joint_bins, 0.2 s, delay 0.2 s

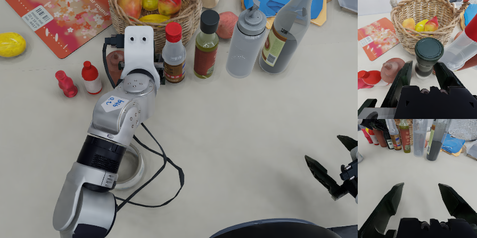R joints -2 -100 55 -22 73 -41 -4, 245 -221 81, 83 35 -43, 39 -92 0, 69. L joints -71 25 -27 31 -56 46 27, 470 76 91, 81 -10 -58, -14 -99 -2, 40. Camera 99 58 668, 37 -4 -93, -12 -99 0

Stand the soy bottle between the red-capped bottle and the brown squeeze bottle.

128 128 128 128 128 128 128 218 127 128 128 129 128 129 127 125
